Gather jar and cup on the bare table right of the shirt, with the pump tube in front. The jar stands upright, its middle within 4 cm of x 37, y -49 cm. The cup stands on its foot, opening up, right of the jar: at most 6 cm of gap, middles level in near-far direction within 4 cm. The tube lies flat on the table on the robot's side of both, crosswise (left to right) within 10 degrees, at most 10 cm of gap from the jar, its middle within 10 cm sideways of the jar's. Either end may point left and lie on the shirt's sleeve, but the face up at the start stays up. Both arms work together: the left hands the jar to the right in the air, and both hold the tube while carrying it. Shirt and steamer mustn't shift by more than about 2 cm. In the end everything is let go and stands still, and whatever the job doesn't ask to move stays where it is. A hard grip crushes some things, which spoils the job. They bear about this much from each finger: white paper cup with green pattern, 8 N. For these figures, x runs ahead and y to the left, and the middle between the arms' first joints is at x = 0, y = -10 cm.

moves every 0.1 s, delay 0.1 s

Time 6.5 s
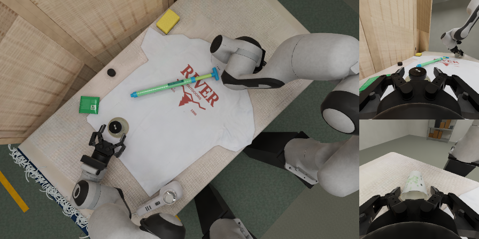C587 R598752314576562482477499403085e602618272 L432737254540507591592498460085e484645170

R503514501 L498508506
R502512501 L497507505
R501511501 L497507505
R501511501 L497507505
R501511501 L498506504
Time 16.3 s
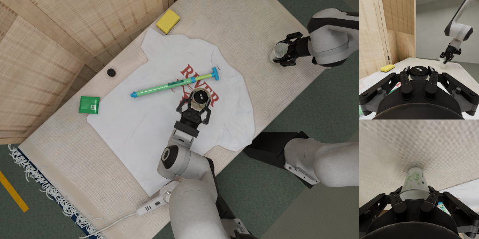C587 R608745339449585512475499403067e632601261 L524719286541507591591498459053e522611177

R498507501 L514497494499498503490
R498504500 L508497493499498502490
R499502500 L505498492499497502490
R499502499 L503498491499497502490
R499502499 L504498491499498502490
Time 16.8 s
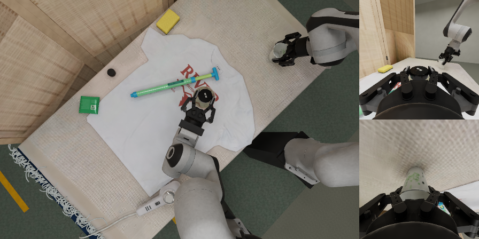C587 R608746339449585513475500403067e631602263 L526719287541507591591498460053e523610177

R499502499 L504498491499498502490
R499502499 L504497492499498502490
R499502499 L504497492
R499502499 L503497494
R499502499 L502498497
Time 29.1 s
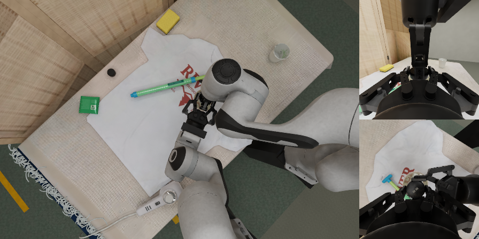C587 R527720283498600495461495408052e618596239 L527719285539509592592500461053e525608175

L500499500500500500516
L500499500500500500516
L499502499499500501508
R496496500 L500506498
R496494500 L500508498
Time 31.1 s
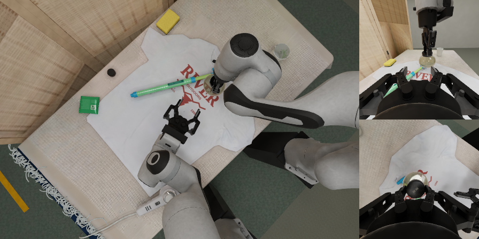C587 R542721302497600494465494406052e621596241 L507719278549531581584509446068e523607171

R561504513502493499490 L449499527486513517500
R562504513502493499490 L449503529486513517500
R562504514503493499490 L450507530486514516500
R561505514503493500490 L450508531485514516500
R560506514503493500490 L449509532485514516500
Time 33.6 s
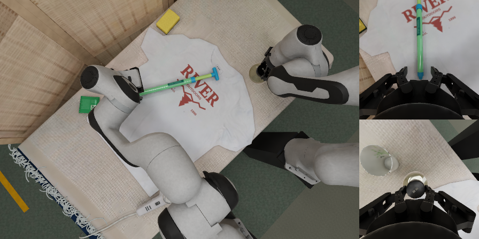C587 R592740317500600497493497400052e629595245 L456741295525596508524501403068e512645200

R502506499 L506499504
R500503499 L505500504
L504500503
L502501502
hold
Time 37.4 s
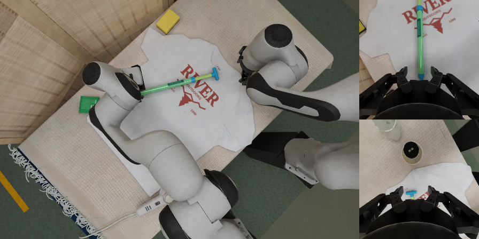C587 R557724310499600499510499400070e624595240 L457740296525597506524500403068e513647201

R423508502499495499500
R422508503500495499500
R421508502500496499500
R422508503500496499500
R424507503500496499500
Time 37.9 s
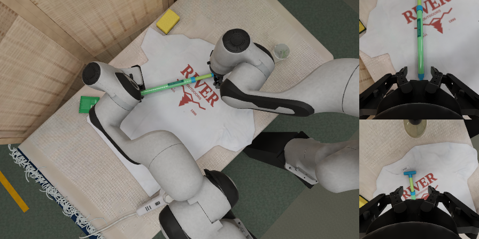C587 R530725307499600499518499402070e615601251 L457740296525597506524500403068e513647201

R431511504500496499500
R437514505500496499500
R453523507501497499500
R465531509501498499500
R479533511501499499500
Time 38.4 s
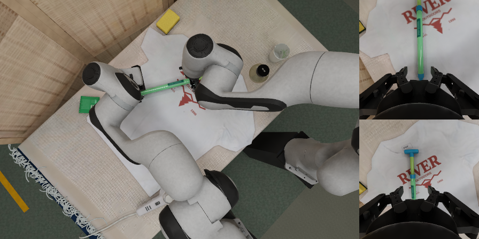C587 R511730305500600499525499403070e605608260 L457740296525597506524500403068e513647201

R487532511501499499500
R490524512
R490516511503500501500
R489509510503500502500
R489504509503501503500
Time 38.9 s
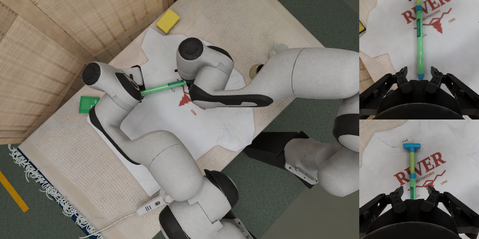C587 R510738305503600497527496404070e600613264 L457740296525597506524500403068e513647201

R490502509503501503500
R491502509503501503500
R491502509503501502500
R492502509503501502500
R493503507502501502500
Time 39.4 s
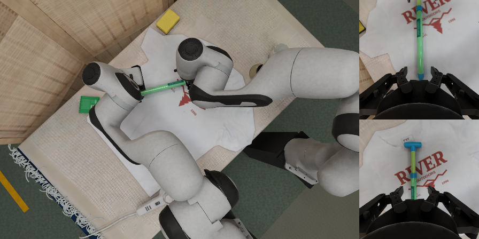C587 R509738306501600499527498404070e600614265 L457740296525597506524500403068e513647201

R495503505
R497503503
R499501502
hold
hold
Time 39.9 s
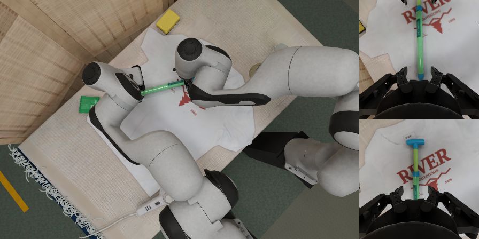C587 R507739308500600499526499404070e599615266 L457740296525597506524500403068e513647201

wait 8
R501499498
R501499498
R501499498
R501499498
R501499498
R502507499500500500478 L501506498500499500480
R503514499500501500478 L502513497500498500480
R504524500500501500481 L503520496500498500483
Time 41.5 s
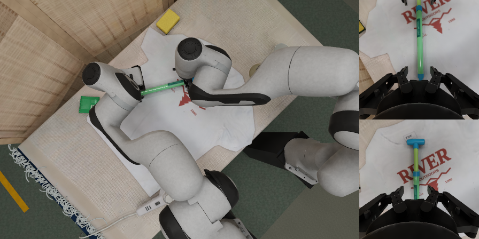C587 R507739308500600499526499404058e599615266 L457741295526596506524499403055e513647201

R503532501501501500489 L503525496500498500493
R501534503 L502525498
R499532503 L501524500
R497527502 L499521502
R496522502 L498520504
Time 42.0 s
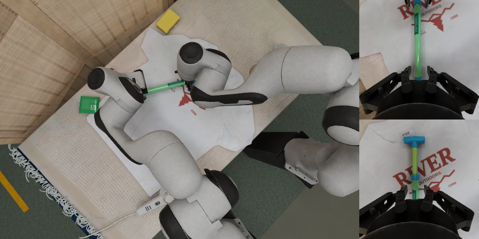C587 R509748307501600499526499403048e598618268 L459749293526596505526498403048e513647201

R495518502 L497517504
R495515503 L497515504
R495512503 L497512505
R495511504 L496510505
R495509504 L496507505
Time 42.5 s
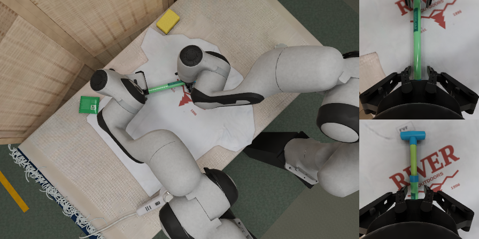C587 R509752307500600499526499404048e596620270 L459752293526596505526498403048e513649202

R495508504 L496506505
R495507504 L496506505
R495506504 L496506505
R495506503 L497505504
R496504503 L497504504
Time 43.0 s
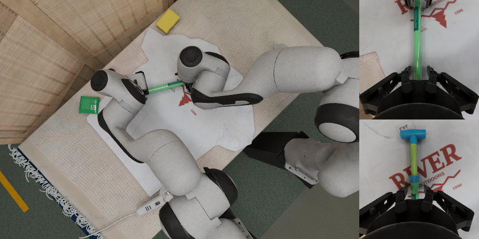C587 R509753307500600500526500403048e595620270 L459753293526596506526499403048e512649202

R497502502 L497502504
R499500502 L498500503
L498499502
hold
hold
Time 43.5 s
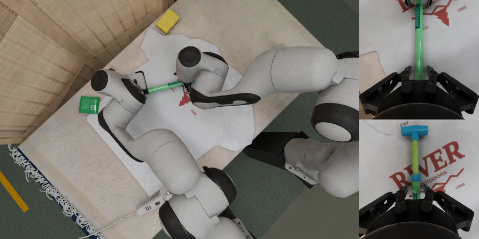C587 R508754308500600500525500403048e594621270 L458754295525597506526500403048e512651202

hold
L502500499
L502500498
L502500498
L501499498
L501499498
L501499498
L501499498
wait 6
R501499499499500500460 L500499500500499501460
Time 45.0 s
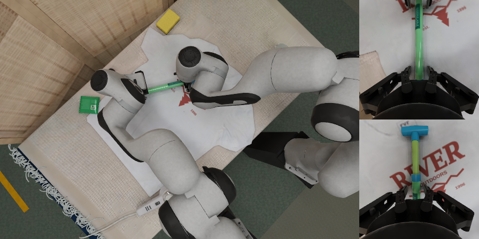C587 R508754308500600500525500403048e594621270 L458754294526596506526499403048e512651202

R501499499499500500460 L500499500500499501460
R501499499499500500460 L500499500500499501460
R501499499499500500468 L500499500500499501469
R501499499499500500477 L500499500500499501479
R501499499500500500481 L501499499500500501482
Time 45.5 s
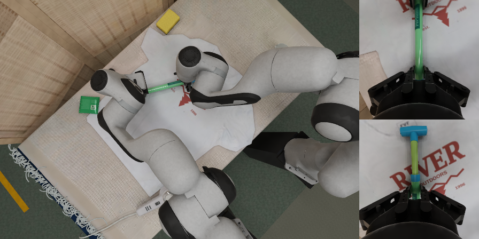C587 R508754308500600500525500403023e594621270 L458754294526596506526499403023e512651202

R501500499500500500481 L501499499500500501482
R501500499500500500481 L501500499500500501482
hold
hold
hold
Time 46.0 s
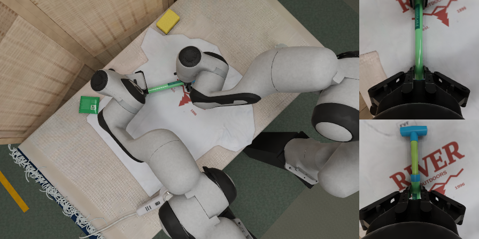C587 R508754308500600500525500403023e595621270 L458754294525597506526500403023e512650202

hold
R502495500 L502495499
R504490500500499500490 L504490499500499500490
R509475501500497500490 L510475497500497500490
R514462502499495500490 L516462494500496500490
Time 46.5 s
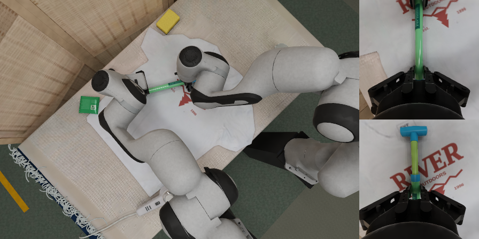C587 R509752308500600501526501403023e597619268 L459752294525597507527500404023e514646201

R522446502499494500490 L525447491499494500490
R527436501499493500490 L531436489499493500490
R538436499499492500490 L542437486499492500490
R546441497499491500490 L551441482499492500490
R558457495499491500490 L563457480499491500490
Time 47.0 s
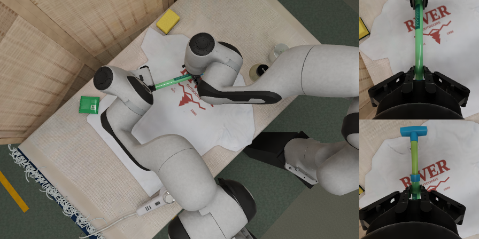C587 R518732311499600500534500406023e607608261 L470731293524597509535501406023e522630196

R565471494499491500490 L571471478499491500490
R570485493499491500490 L576486478499492500490
R572494492500491500490 L578494478499492500490
R571497493500492501490 L577497479499492501490
R569498495501492502490 L575498480500492501490
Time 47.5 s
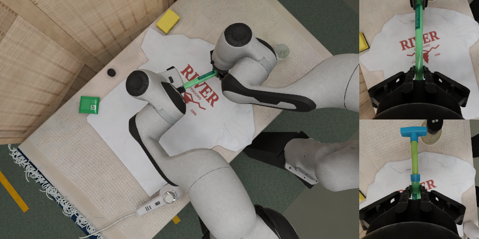C587 R544725311501600498543497410023e619598248 L498725288523597511544499410023e535614187

R568496497502492503490 L574496482500492501490
R567495498502492503490 L574495484500492501490
R566494499502492503490 L573494485500492501490
R565494501503492503490 L572494486501493501490
R564494501503492503490 L571494487501493502490
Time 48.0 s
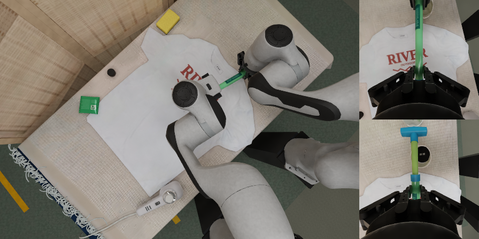C587 R571726309502600496552496415023e627594235 L528725283522597512553498415023e545605178

R564494502503492503490 L571494488501493502490
R564494502503492503490 L571494488500493502490
R563494503503493503490 L571494489500493501490
R563494504503493504490 L571494490500493501490
R563494504503493504490 L571495490501493501490
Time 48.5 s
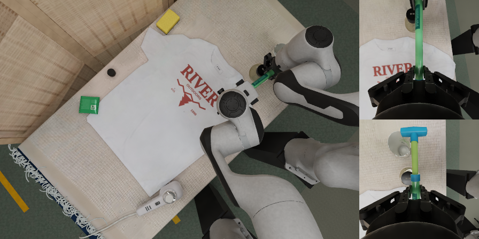C587 R598726308502600496560496420022e634593225 L557725278520597514561499421023e553601171

R563494505503492503490 L571495491501493501490
R563493506503492503490 L572495491500493501490
R558504508504492502490 L568506492500492501490
R553514509504491502490 L564517493500491501490
R533535511504491501490 L544538495500491501490
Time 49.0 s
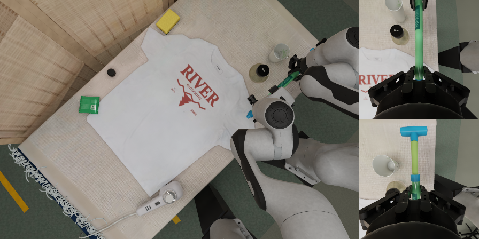C587 R622728307499600495568497427022e638593221 L584725273518597517569500427023e559600169

R516552514503492501490 L526556499499492501490
R503559516503494500490 L510562504498494501490
R498559517502496500490 L503562507498496500490
R497549518501497500490 L500552509498498500490
R498539518 L500542511
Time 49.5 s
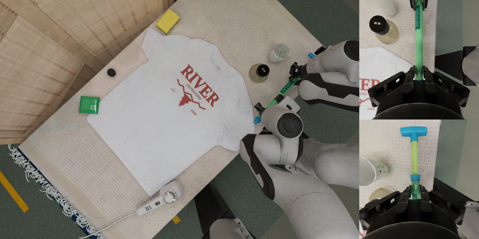C587 R626745306499600497573499431022e637593235 L591743269515597518573501432023e564605176

R498529519 L499531513
R498521521 L499525515
R499516521 L499520516
R499513521 L499518516
R499511521 L500515516
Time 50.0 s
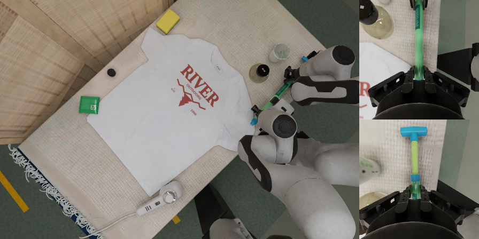C587 R626753306499600496573498432022e635595247 L591750269514597517574501432023e565609182

R499509520 L500513515
R499506520 L500511515
R499505519 L500509514
R499504519 L500508514
R499504519 L500508514
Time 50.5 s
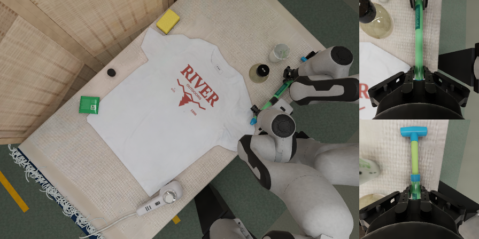C587 R626754306499600496573498432022e634596250 L591752269514597518574501432023e565610184

R499504519 L500508514
R500503517 L500507512
R500503513 L501506508
R501502508 L502504503
R501501504 L502502499
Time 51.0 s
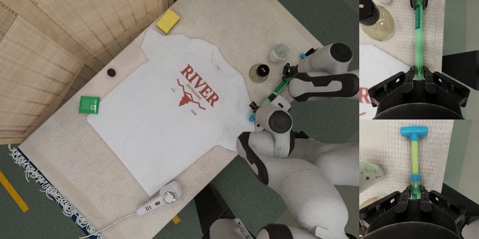C587 R625755310499600497573499432023e634597252 L590754273516597518573501432023e565612186

R500500500 L500500500500500500490
L500500500
hold
hold
hold
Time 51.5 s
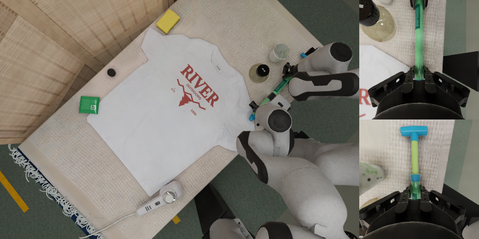C587 R625755311499600498573499432023e634597253 L590754274516597518574501432023e565612187

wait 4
R500500499500500500523 L500499499500500500524
R500500499500500500523 L500499499500500500524
R500500499500500500523 L500499499500500500524
R500500497499500500516 L499499500500500500515
R499500495498500500507 L500498501500500500505
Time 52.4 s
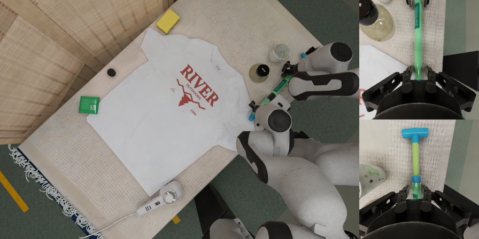C587 R626755312499600499573500432046e634597253 L590754273516597518573501432046e565612187

R499500495 L500497501
R499499495 L500497501
R499499496 L500497501
R499499496 L500497501
R499499496 L500497501
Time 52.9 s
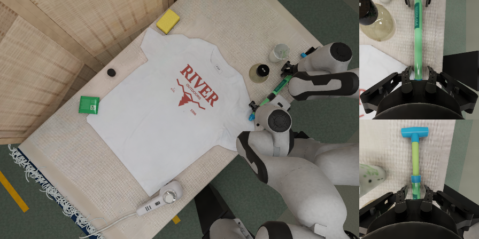C587 R626755311499600498573500432046e634598254 L590754273516597518573501432046e565612187

R499499497 L500497501
R499498499 L500498501
R499489500 L500488500
R499479500 L500479500
R499461501 L494461495
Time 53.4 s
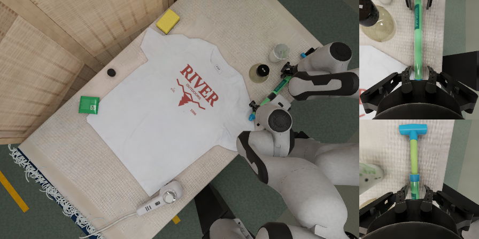C587 R626755310499600496573498432046e634597250 L591752274516597518573500432046e564610184

R500445502 L489448489
R501434502 L483439481
R502428501503501499500 L479436473
R504432499503501499500 L478441470
R505438498503502498500 L479447469
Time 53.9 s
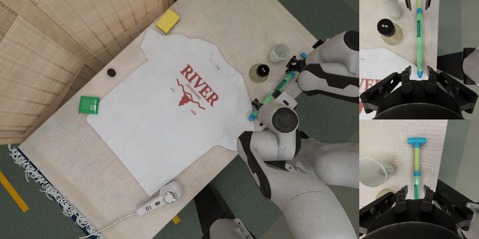C587 R624735311497600495575499433046e638593232 L587732271518597518573500431046e561602172

R506454497502502498500 L483462474
R507467498502503498500 L486474478
R507482499502503498500 L490488485
R508491500501503497500 L493497489
R507497500500503497500 L494502493
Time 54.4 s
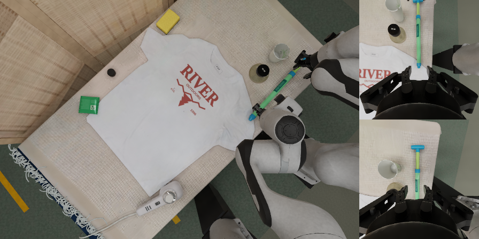C587 R624722311496600497575501433046e640593217 L583720266518597518572500431046e557596159

R507499500500503497500 L495504495
R507499500501502497500 L495504496
R507499501501502497500 L495503497
R506499501 L496502498
R504499500 L497501499
